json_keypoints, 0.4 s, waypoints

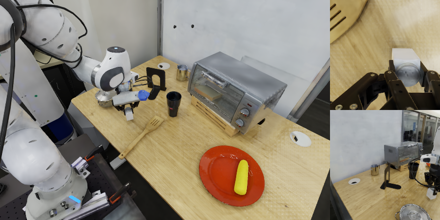R 390 138 61, -1 0 -100, -92 39 1, 35. Camera 107 -468 732, 46 53 -71, 75 -66 0
{"arm": {"points": [390.5, 138.1, 181.3, 415.2, 127.5, 61.1, 364.2, 149.2, 61.5]}}

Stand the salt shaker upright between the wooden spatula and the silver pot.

{"arm": {"points": [401.4, 146.2, 163.2, 410.8, 142.2, 43.2, 392.5, 150.3, 43.2]}}
